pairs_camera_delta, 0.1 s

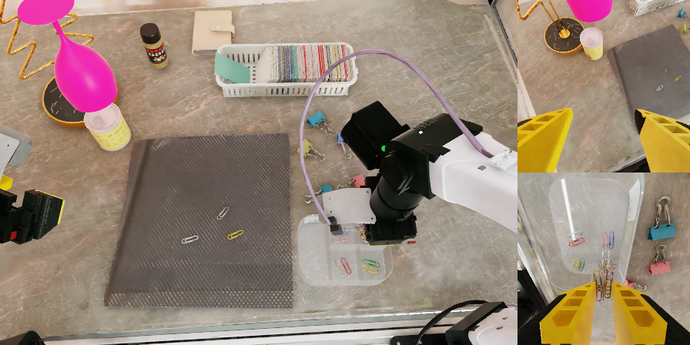R 185 85 667, 2 46 89, -4 -89 46, 18. L -322 30 591, 23 -11 97, 93 33 -18, 79. Camera 703, -1 -45 -89

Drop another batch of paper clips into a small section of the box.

R: position x=-1 y=+0 z=+6 rotation rx=+0.5 ry=+0.3 rz=-0.2 grip=-5 | L: position x=+0 y=+0 z=+0 rotation rx=-0.1 ry=+0.1 rz=+0.0 grip=+1
